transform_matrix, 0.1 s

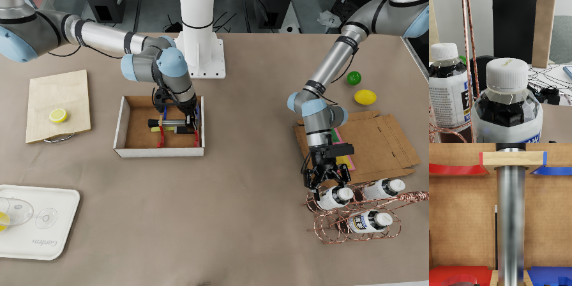R 409 -21 72, 0 19 -98, -100 4 1, 70. L 744 410 119, 93 10 -34, 10 -99 0, 87. Camera 855 -9 799, -43 7 -90, 6 100 5
right matrix: -0.037 -0.999 0.002 0.409 -0.982 0.037 0.185 -0.021 -0.185 0.005 -0.983 0.072; gripper: 0.070
left matrix: 0.341 0.105 0.934 0.744 0.039 -0.995 0.097 0.410 0.939 0.003 -0.343 0.119; gripper: 0.087

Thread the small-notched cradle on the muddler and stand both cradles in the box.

right matrix: -0.035 -0.999 0.003 0.409 -0.982 0.035 0.186 -0.020 -0.186 0.003 -0.982 0.070
left matrix: 0.340 0.105 0.934 0.745 0.038 -0.994 0.098 0.411 0.940 0.003 -0.342 0.119; gripper: 0.088
